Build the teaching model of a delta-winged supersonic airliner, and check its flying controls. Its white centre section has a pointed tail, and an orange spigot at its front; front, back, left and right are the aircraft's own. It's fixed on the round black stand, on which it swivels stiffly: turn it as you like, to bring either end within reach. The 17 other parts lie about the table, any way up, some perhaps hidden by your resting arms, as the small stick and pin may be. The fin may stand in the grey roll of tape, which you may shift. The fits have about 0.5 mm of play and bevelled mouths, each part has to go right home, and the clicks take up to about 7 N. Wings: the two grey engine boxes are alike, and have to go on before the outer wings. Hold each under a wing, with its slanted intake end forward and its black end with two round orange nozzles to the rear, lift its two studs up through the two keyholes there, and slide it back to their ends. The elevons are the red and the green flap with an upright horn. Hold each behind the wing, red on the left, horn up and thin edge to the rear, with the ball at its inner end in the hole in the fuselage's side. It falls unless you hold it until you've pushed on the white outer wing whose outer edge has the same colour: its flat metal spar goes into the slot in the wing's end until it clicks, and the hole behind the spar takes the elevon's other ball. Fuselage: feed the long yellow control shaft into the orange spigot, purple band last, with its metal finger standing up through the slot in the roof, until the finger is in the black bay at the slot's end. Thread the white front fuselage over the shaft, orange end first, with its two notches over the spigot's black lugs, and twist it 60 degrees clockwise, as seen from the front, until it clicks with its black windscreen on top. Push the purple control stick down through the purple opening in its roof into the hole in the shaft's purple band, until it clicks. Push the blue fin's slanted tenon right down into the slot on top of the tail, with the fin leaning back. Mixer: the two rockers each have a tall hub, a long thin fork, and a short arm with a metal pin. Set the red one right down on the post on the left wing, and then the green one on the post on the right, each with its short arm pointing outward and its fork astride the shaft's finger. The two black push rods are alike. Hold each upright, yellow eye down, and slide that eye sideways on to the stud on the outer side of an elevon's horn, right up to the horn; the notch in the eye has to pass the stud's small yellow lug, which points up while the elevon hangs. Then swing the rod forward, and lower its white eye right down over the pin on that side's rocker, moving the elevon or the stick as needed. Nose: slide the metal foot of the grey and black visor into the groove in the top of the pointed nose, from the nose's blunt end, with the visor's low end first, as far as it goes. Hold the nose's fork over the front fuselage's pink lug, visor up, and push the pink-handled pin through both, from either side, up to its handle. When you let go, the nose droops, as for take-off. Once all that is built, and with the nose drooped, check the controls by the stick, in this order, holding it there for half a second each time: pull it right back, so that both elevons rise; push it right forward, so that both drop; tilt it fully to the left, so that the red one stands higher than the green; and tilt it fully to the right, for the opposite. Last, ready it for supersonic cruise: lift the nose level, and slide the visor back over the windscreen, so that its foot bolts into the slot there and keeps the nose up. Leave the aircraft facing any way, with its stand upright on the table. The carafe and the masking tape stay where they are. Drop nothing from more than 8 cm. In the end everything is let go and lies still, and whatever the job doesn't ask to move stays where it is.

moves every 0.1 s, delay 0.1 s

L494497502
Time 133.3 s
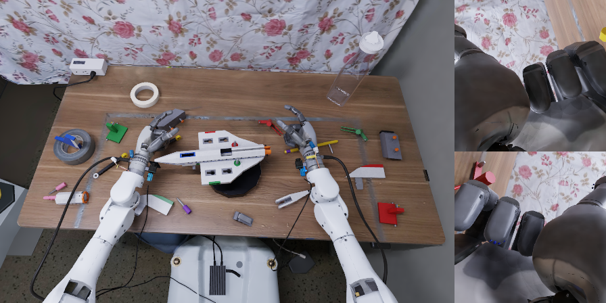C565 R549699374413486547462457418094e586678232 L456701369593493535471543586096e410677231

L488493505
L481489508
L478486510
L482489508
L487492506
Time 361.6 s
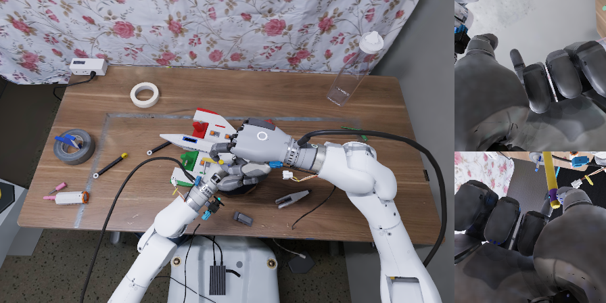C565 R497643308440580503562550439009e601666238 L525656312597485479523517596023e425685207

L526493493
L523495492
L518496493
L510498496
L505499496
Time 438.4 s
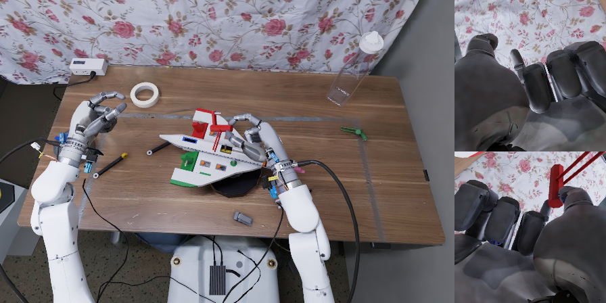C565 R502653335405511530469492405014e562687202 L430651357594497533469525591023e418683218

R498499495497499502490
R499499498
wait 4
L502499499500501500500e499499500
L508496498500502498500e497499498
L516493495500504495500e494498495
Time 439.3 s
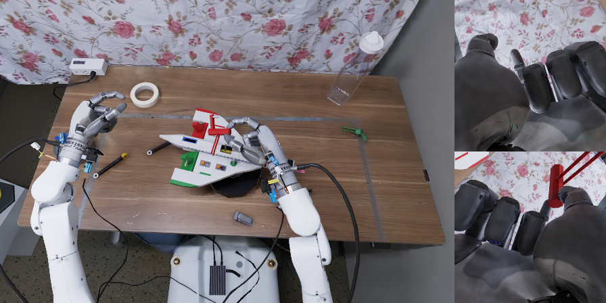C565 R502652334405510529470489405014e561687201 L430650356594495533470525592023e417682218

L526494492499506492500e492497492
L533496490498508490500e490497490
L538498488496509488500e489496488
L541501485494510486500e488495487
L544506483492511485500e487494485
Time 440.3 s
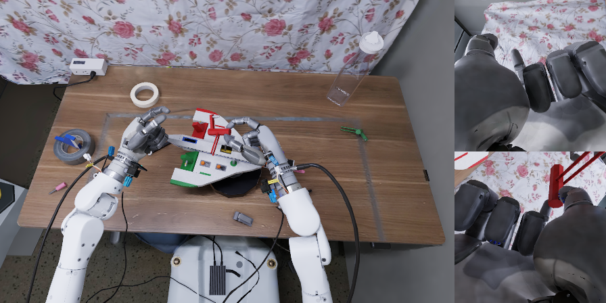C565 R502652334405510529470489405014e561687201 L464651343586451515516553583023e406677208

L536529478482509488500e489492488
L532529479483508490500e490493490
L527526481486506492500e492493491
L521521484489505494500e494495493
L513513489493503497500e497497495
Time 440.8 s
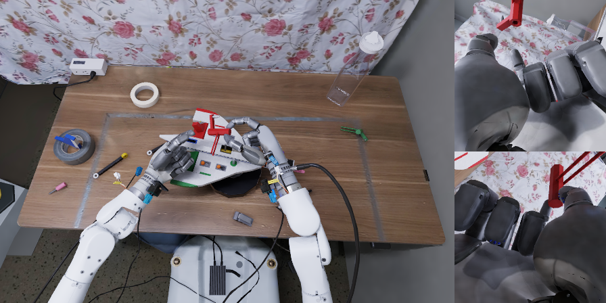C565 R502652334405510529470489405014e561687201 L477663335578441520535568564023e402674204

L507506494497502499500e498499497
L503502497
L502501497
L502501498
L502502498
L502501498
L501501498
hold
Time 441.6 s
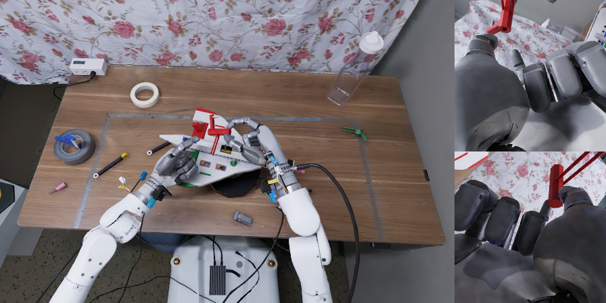C565 R502652334405510529470489405014e561687201 L478664333578441520537570562023e401674203

hold
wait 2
L504501500499500499500e501501502
L511504501498501496500e502502505
L513505501498502495500e502503507
L507503501e501502505
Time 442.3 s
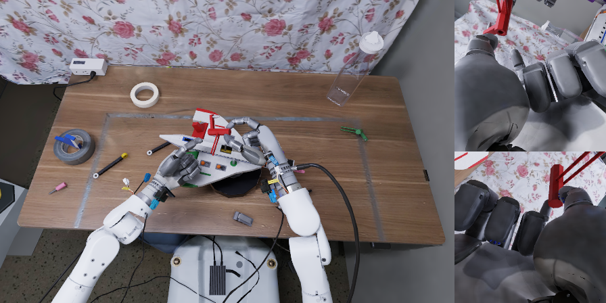C565 R502652334405510529470489405014e561687201 L481665333576438520541569559023e402674204

L501501502
L499499502
L499499502
L499499502
L499499502
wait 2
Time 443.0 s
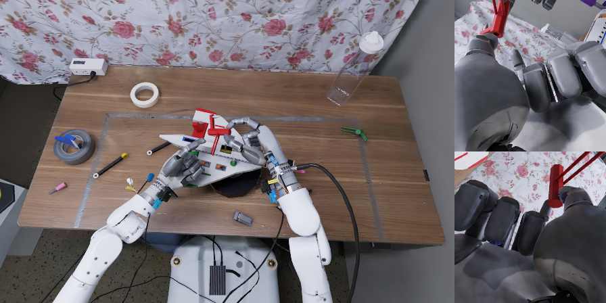C565 R502652334405510529470489405014e561687201 L482665333576438520541569559023e402674205

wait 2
L505497501500500500512
L509493503500499501512
L511490502500500500507
L510490501
L506495500
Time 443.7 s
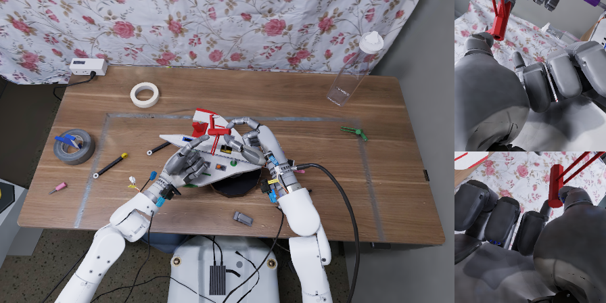C565 R502652334405510529470489405014e561687201 L485663334576438521541570559034e403675206

L503497500
L502499499
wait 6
L506496502
L511492504
L516485505
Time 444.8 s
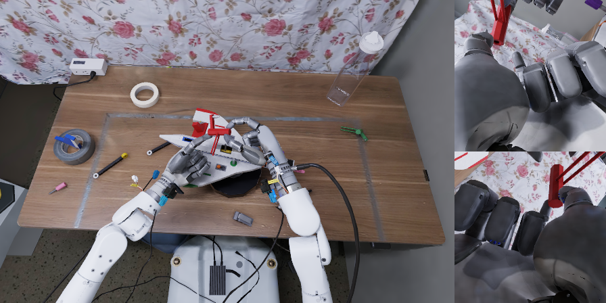C565 R502652334405510529470489405014e561687201 L487662335576438521541570559034e404676207

L518483505501499500500
L515485504
L511488502
L505493502501500499464
L502497501501501499464
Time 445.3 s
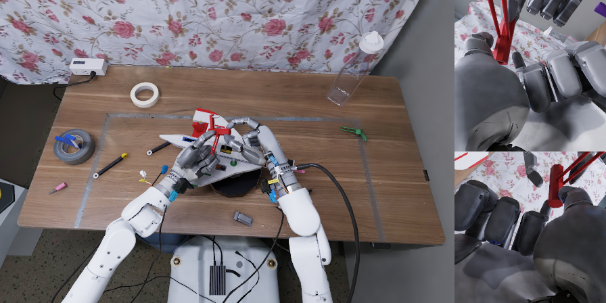C565 R502652334405510529470489405014e561687201 L493656336575438522540569560015e407678211

L501499500500501500488
L500499500500500500488
L500499500500500500488
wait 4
R499500500500500500519
R499500500500500500519
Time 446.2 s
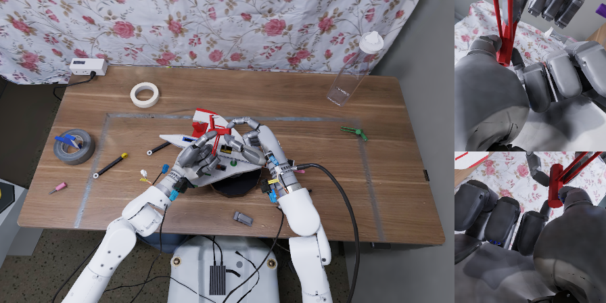C565 R502652334405510529470489405014e561687201 L493656337575438521541569559015e407678211

R499500500500500500515
hold
hold
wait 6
R509499497
R518498495
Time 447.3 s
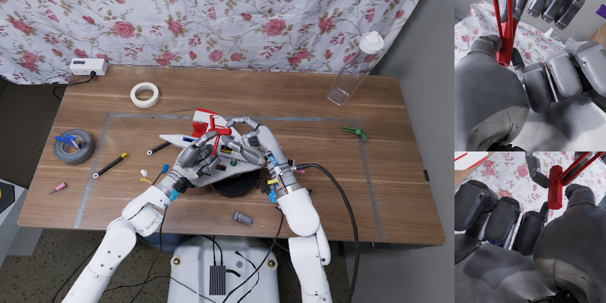C565 R502652333405510528471489405028e561687200 L494656336575438521541569559015e407678211

R529498494
R535499494
R544501503500503501500
R550503512500504503500
R559505522499505504500
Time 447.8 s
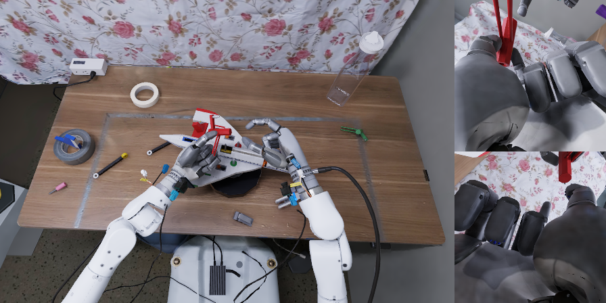C565 R519651333405507530470488405028e565687199 L494656336575438521541569559015e407678211

R566505528498506505500
R570503531498506506500
R569502530498506506500
R568501529498507506500
R567501528498507506500
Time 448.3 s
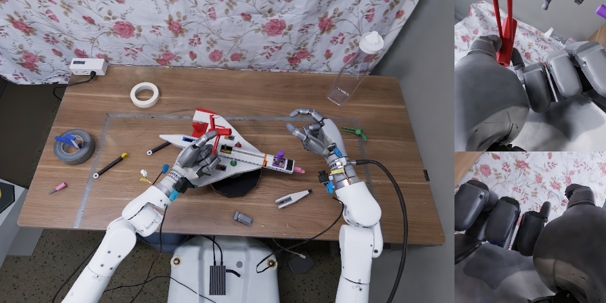C565 R551654346408497538463480409028e569687207 L494656336575438521541569559015e407678211

R561501525498506506500
R555500522497506506500
R544499518498505505500
R536499514498504504500
R525499509499502502500
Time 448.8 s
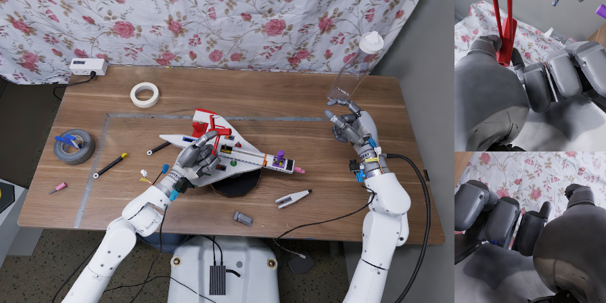C565 R575655355412490546458472414028e574686215 L494656336575438521541569559015e407678211

R518498506499502501500
R509498503
R503498501
hold
hold
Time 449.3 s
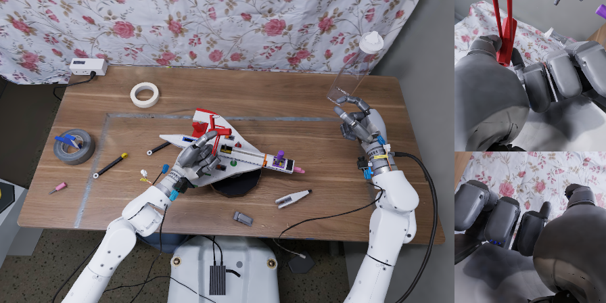C565 R579655357413490548457471415028e576685217 L494656336575438521541569559015e406677212

R494495496503497497508 L501497498500504498490
R486491491506495495508 L502493495500509497490
R473485483510492490505 L501487492499516495490
R463483476512489486500 L500482489499521493490
R453476469517486482500 L498476486497525491490
R447474465520485480500 L497474483494528490490
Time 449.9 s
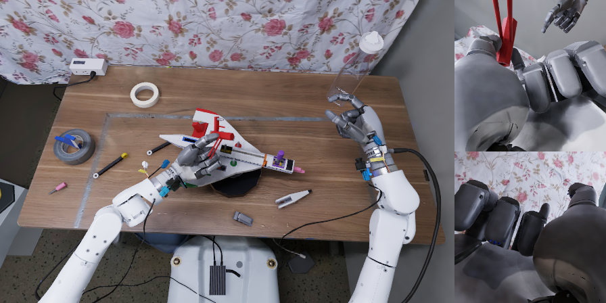C565 R565646348406500533467497406035e578684216 L496649329569428501566564539015e401673220

R443473463522484479500 L496474484493527491490
R443473462522484479500 L496476485492524492490
R445471462524484480500 L497481487493519493490
R445470462526484480500 L498485489494516494490
R446472463527484481500 L499490493495511496490
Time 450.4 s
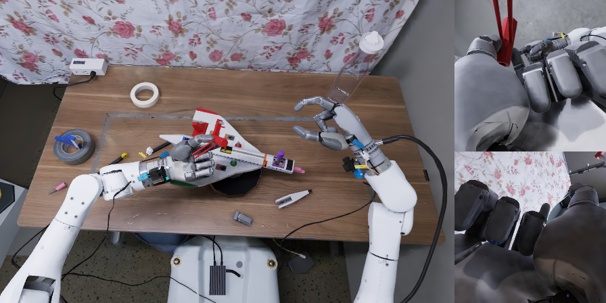C565 R538632329404527512500542409035e583682220 L494638320554417486584555500015e395665235

R447472462527484482500 L499493495497507498490
R451476466525486485500 L500497498499503499490
R454480469524487487500
R460490478518491490500
R465496485512494493500
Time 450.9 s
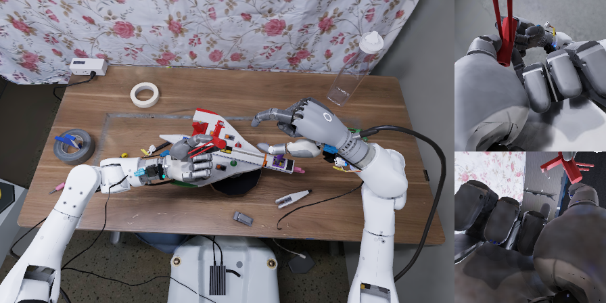C565 R514623315412547507532570436035e584679232 L494636319552416485585553494015e395663239

R475501492506496498500 Le496496501
R482503496502498500500 Le496495501
R491504499
R496501498
hold
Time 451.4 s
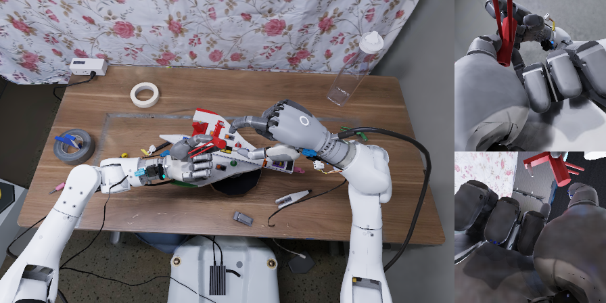C565 R507624313413549507535572440035e581679235 L494636319552416485585553494015e395662239

hold
hold
hold
R494505500
R488509501
R490507499500499501500
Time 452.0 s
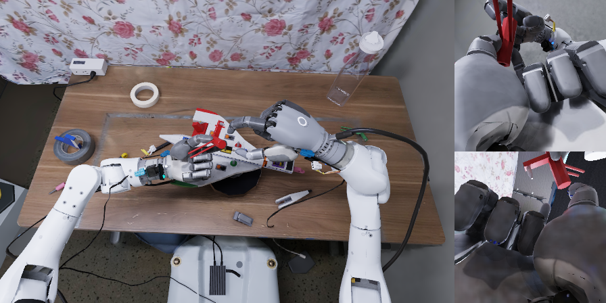C565 R505625313413549508535572440035e580679235 L494636319551416485585553494015e394662239

R491506499
R491506500
R491506500
R493505500
R494504500
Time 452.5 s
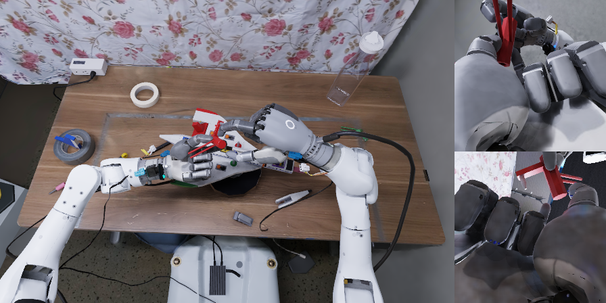C565 R501628313413548507535572440035e577681234 L494636319551416485585553494015e394662239

R493504499
R493504499
R493504499
R496502500500500501463
R499501500500500501463
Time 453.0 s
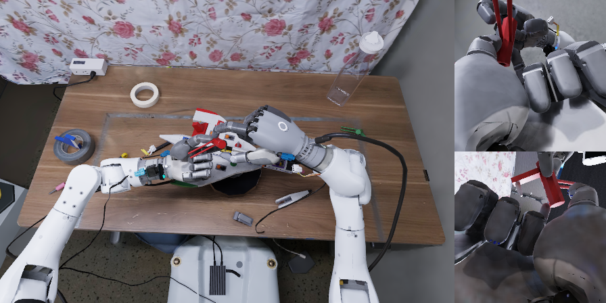C565 R498629313412548507535572440014e575681234 L494636319551416485585553494015e394662239

R500501500500500500488
R500501500500500500488
R500500500500500500488
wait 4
L500500499499501500518
L500500499499501501518
L500500500500500501514
hold
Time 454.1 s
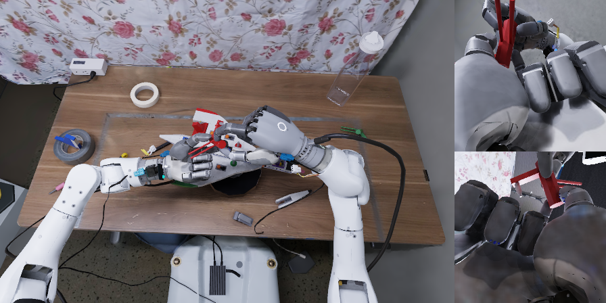C565 R498629313412547507534572440014e575682234 L494636319552416485584553493027e394662239

hold
hold
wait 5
L495508501
L491515502
L486524506
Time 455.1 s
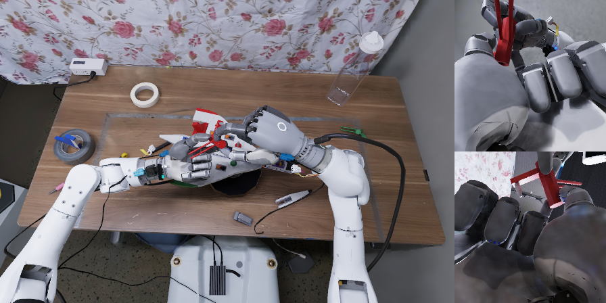C565 R498629313412547507534572440014e575682234 L493638319552416484584554494028e394662239

L484527508500498501500
L491521518506491506500
L498512525512485510500
L502504531516481514500
L504502533517479515500
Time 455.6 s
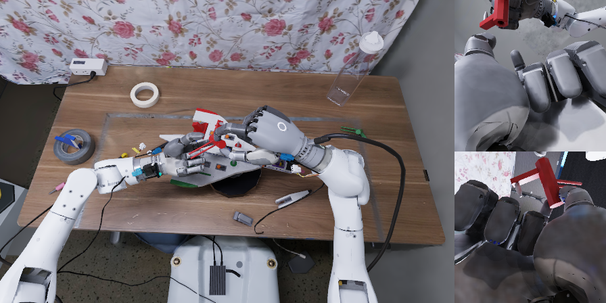C565 R498629313412547507534572440014e575682234 L489648330567427484575564517028e395663236

L504500534516477515500
L505500533515476515500
L505499531514475515500
L506498530513475513500
L512494524510479510500
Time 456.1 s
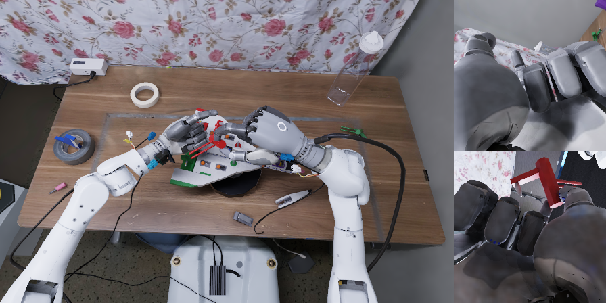C565 R498629313412547507534572440014e575682234 L490649349588453503535570563028e398668233

L519493518507484507500
L527488510504492503500
L532484505
L526485502
L519489501
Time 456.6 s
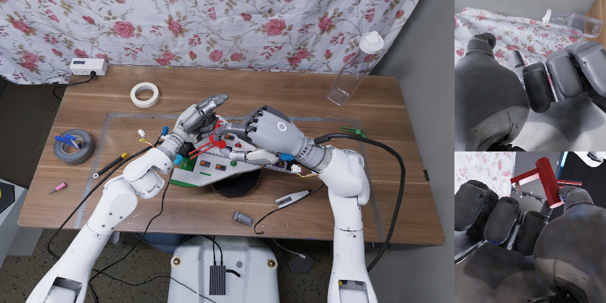C565 R498629313412547507534572440014e575682234 L500645355589457514521568571028e406673236

L510495501
L505498500
L502499500
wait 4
R504507504496498498490
R507514508492497496490
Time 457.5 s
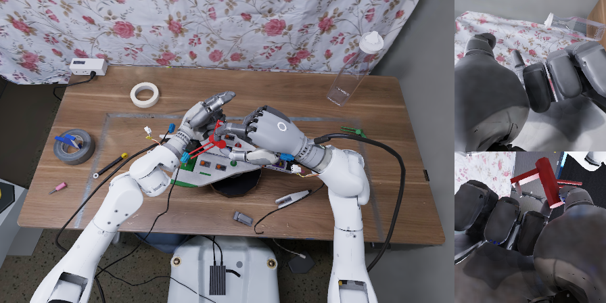C565 R498630314412548505535571439014e577681235 L503643355589457514521567571028e408674238

R513526516486496493490
R517533520481495491490
R520543530475496488490
R521547536472497486490
R515548544474502485490
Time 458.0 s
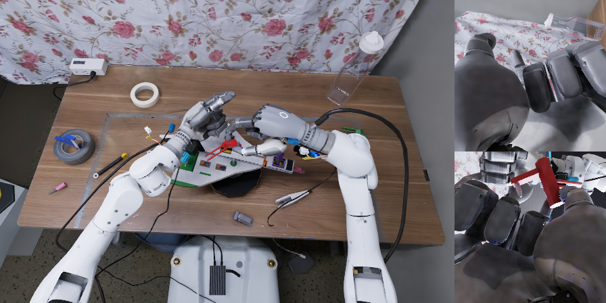C565 R507648325422558478550537422014e585674242 L503643355589457514521567571028e408674238

R508546550478507484490
R503541544485508485490e509479525
R503536538490508485490e509481521
R503532527494506487490
R501527518497505492490
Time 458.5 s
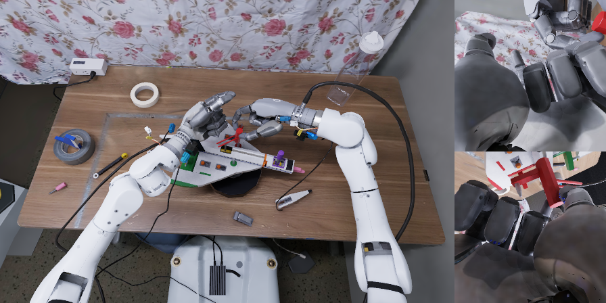C565 R510669345435570471543503410014e589666252 L503643355589457514521567571028e408674238

R500520509499503496490
R500516502
R499509500
R499505499
hold
